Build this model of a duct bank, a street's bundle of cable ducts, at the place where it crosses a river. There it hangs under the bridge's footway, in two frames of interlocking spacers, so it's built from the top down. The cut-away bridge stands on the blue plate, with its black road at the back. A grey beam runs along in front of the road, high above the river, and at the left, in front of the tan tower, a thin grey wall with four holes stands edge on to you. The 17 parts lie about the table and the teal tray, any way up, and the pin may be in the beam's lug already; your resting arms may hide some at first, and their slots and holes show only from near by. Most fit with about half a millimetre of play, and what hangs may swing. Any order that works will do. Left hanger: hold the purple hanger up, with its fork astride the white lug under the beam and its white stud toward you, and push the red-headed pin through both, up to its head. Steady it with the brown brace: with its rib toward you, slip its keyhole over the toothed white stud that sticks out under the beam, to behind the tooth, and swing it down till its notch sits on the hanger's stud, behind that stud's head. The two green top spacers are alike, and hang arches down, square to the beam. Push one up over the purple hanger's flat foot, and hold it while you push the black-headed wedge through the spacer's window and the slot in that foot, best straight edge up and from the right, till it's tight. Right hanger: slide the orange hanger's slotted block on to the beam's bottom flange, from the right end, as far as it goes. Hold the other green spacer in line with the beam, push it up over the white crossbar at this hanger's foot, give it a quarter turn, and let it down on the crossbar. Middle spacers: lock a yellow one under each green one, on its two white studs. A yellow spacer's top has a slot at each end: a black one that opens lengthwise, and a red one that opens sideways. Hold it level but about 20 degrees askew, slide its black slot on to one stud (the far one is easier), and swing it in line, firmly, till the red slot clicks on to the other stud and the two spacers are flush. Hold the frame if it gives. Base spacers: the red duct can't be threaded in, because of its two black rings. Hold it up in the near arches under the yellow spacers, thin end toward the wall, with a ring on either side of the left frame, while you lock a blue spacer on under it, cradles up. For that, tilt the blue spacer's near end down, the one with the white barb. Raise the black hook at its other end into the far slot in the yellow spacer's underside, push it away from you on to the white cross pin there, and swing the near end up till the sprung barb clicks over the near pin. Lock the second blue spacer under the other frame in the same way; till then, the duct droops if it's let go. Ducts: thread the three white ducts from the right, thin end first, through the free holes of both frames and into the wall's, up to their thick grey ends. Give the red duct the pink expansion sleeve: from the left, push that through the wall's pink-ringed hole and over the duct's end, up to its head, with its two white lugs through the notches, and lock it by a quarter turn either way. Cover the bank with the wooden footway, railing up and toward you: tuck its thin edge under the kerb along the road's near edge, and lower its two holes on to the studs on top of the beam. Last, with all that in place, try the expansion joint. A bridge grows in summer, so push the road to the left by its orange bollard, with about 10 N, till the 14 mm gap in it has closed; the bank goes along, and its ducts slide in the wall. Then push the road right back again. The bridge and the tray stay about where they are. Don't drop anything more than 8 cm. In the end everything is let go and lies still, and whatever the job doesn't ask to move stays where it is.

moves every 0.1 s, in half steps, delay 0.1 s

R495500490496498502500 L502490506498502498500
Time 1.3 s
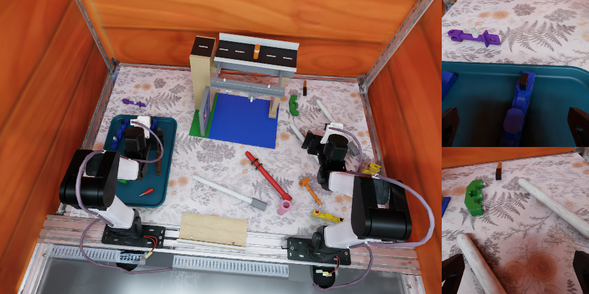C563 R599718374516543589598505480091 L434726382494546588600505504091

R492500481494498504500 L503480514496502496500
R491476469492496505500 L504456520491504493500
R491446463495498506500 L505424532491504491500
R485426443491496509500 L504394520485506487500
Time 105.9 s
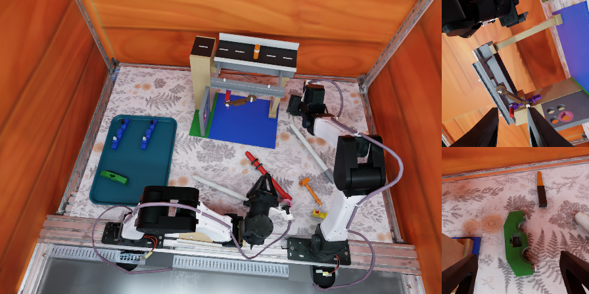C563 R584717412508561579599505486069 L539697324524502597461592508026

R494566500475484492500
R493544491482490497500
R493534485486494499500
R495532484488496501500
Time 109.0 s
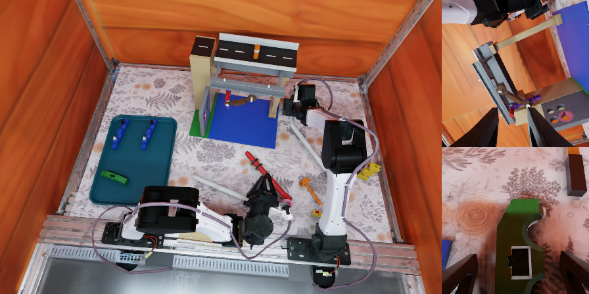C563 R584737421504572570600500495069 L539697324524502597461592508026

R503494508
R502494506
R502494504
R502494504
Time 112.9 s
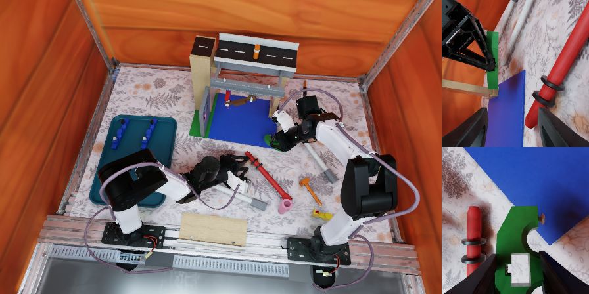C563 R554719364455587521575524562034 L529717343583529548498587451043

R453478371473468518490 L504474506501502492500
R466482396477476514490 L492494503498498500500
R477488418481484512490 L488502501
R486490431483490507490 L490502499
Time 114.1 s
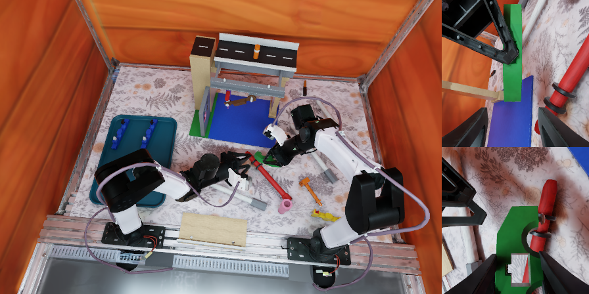C563 R544713344443582501557539572034 L530713344585526547501587450043

R500504498 L496502500
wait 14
L515502511502498498500
L530506518504496496500
L530504520504496496500
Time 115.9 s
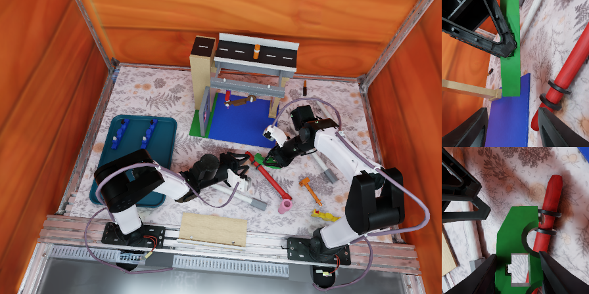C563 R544713343443582500557540572034 L529714344584527547500586450043

L538504521504498496500
L540498521504500494500
L544498519504502494500
L539500517502502494500
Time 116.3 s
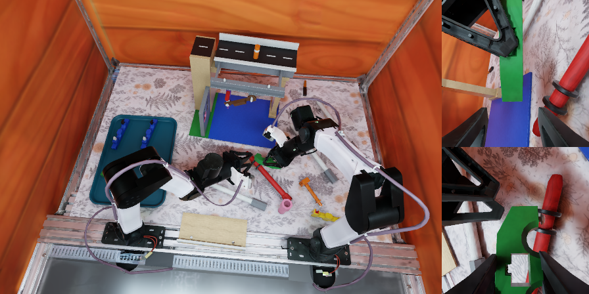C563 R544714343443582499557540572034 L532716347583527549501587450043

L535502511502502494500
L533500511502502494500
L535502509
L535502509
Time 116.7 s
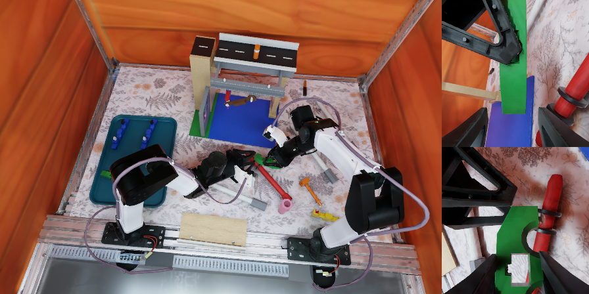C563 R544714343443582499557540572034 L535716349583526549501587451043

L533502507
L528502504
L524502502
L522502500
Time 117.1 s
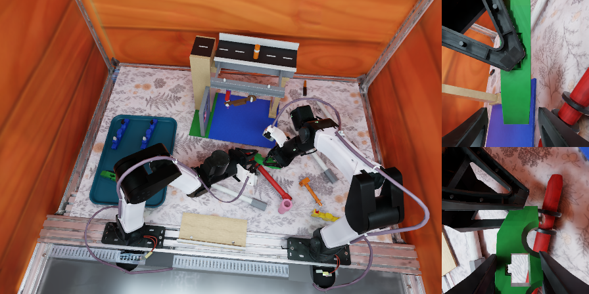C563 R544714343443582499557540572034 L537717350583526549502587451043

L522502500
L520502500
L516500499
L510498499
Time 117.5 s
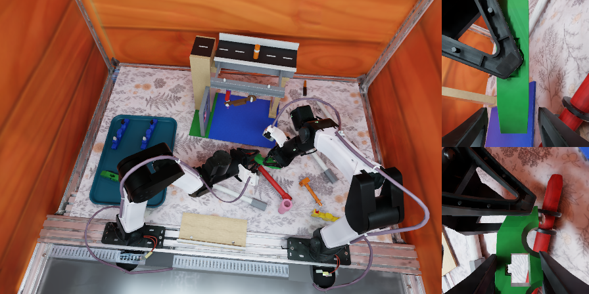C563 R544714343443582499557540572034 L538717350584525549502587451043

L506496500
hold
hold
hold
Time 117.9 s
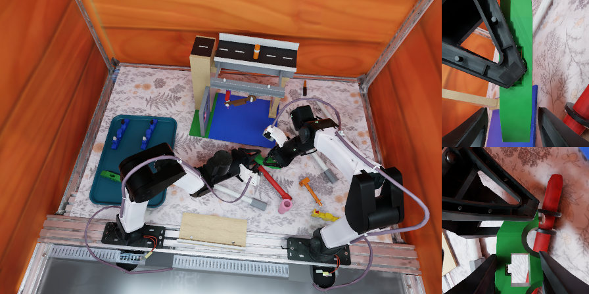C563 R544714343443582499557540572034 L539717350584524548503587451043

hold
L500502500500502502460
L500502500500502502460
L500502500500502502478
L500500500500500500483
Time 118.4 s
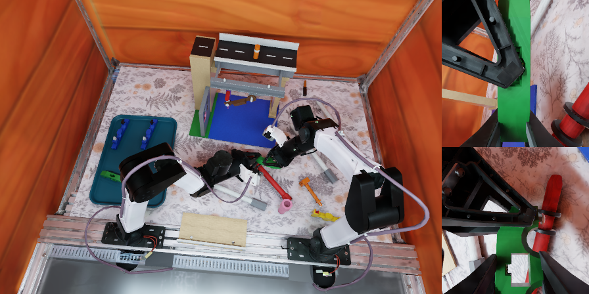C563 R544714343443582500557540572034 L539717350584524548503587451018

L498500502500500500483
L498500502500500500483
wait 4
R504492520510500499524
R505486542522502498524
R505486540520502498521
R505486534518500499500
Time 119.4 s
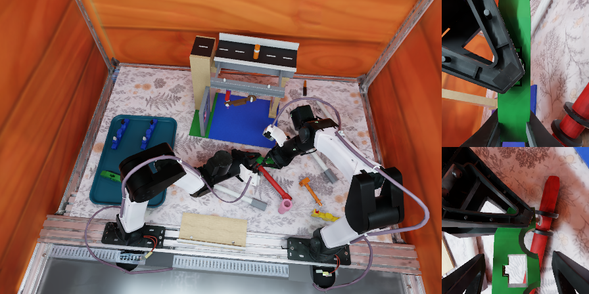C563 R545714344443582501557539572056 L539717350584524548503587451018

R504486524514500499500
R504486520512500499500
R503480512506500502500
R504474502500500504500
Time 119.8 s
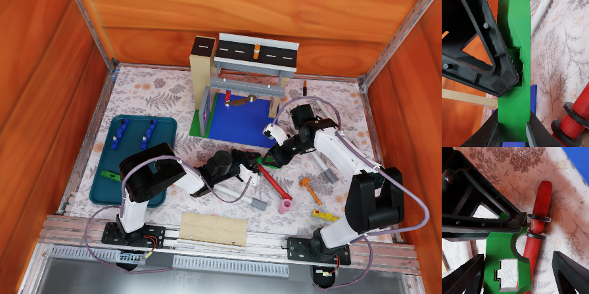C563 R545714346444583504558536574057 L539717350584524548503587451018

R514458499
R526442498
R538434495 L494496500494502502490
R539430491 L488492503488504503490
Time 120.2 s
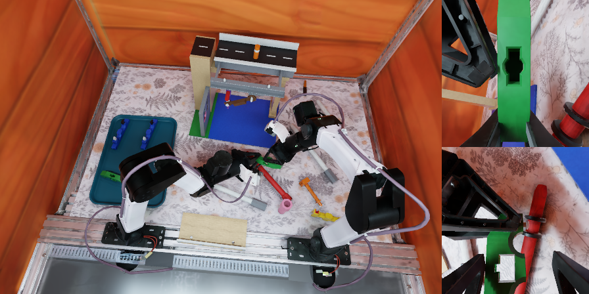C563 R546711347444583505558535574057 L539717350584524548503587451018

R529442484498496504500 L471504510475502512490
R514454479498494506500 L455508518461496517490
R504468478498494506500 L431512514446490522490
R501472482498496506500 L414524503432486528490
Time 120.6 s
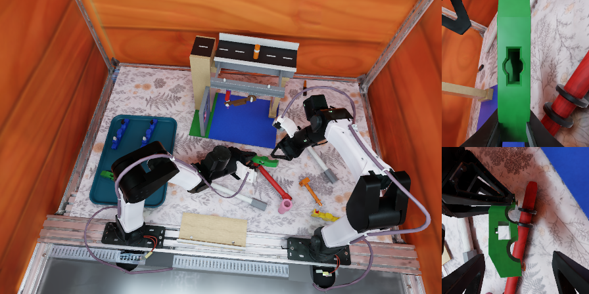C563 R552705348445584504558534574057 L535719352581535547498581442018

R499470488501498508500 L392536483420484533490
R499470490503500508500 L379544466412480533490
R499470492503500508500 L379542448414480531490
R498472494502500506500 L386536435418480529490
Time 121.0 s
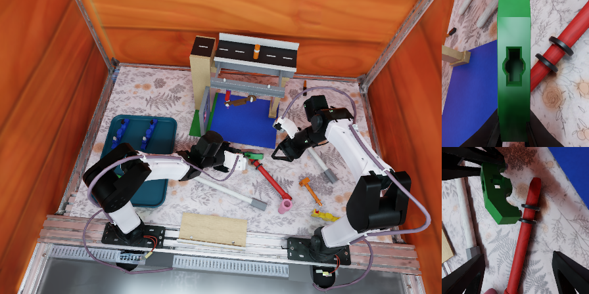C563 R552705347445584503557535574057 L522720355572555542497563422018

R498480496 L397536444420476531490
R498492496 L404536460422472532490
L408532483425468534490
L409530495427464536490
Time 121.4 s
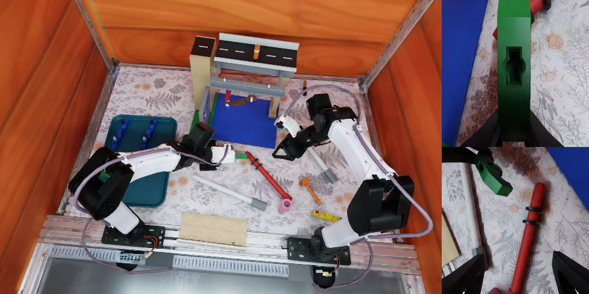C563 R551701346443582504556536575057 L506724352557577527504531405018

R502508494 L421536488434470533490
R501516490496500500500 L432534475444476529490
R501516490 L451528460457486520490
R501518490 L465518459469492513490
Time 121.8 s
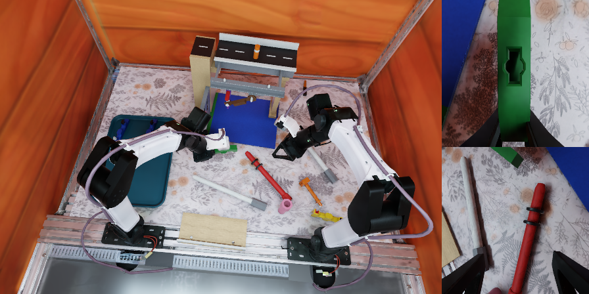C563 R551701346442582504556536575057 L498726357544588517517510402018

R501518490494500498500 L475514464477496508490
R501518490494500498500 L482510471480498506490
R502516494 L484506475484498505490
R502510496 L486506477484498503490
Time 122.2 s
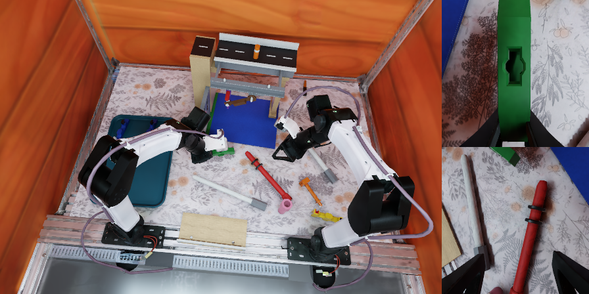C563 R551702345442582503556537574057 L496727355541590513518506402018

R500506500 L488506479486498503490
R500504502 L493504483490500503490
R500504502 L495502488494500502490
R500504502 L500502494
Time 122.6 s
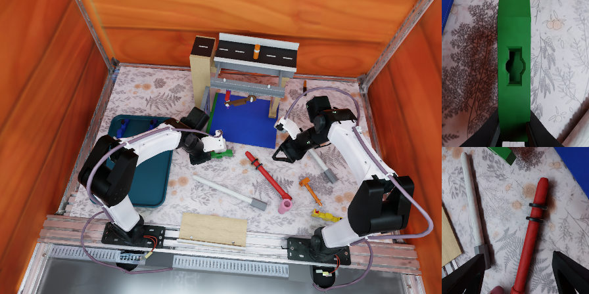C563 R551702345442582502556537574057 L494728353539592508519501402018

R500504502
R500504502
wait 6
L500506500
L500512502502500498490
L500512502
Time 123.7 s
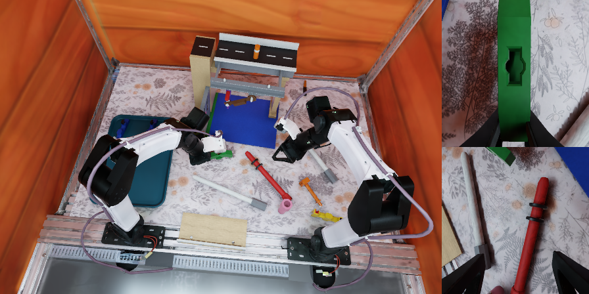C563 R552703345443582502556538574057 L494728352539592507519499402018

L500516502
L500522500
L500526498
L498530496
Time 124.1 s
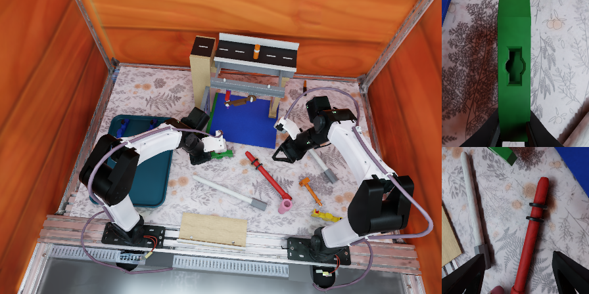C563 R552703345443582502556538574057 L494729353539592508519500402018

L498530496
L498530496
L498528496
L498528496
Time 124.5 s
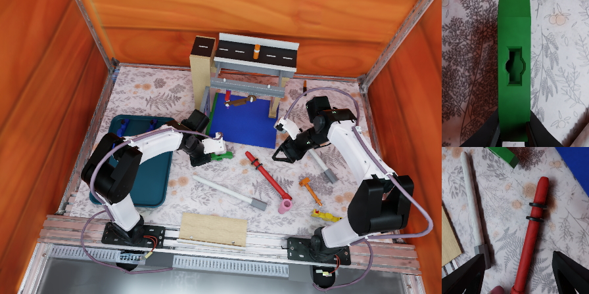C563 R552703345443582502556538574057 L494731352539592507519500402018

L498528496502504498490
L498526498
L498526496
L498524496
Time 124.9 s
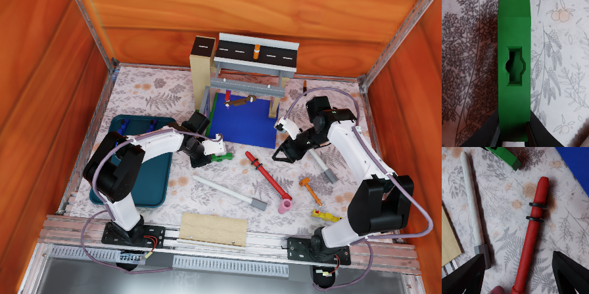C563 R552703345443582502556538574057 L494734352539592507519499402018

L496524496
L496522496
L496520496502502500490
L496518496
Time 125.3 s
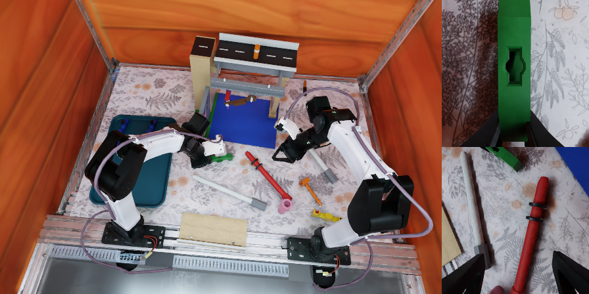C563 R552703345443582502556538574057 L494735353539592507519499402018

L496516494
L494516495500500502490
L494516495
L494516495
L500500500500500500490
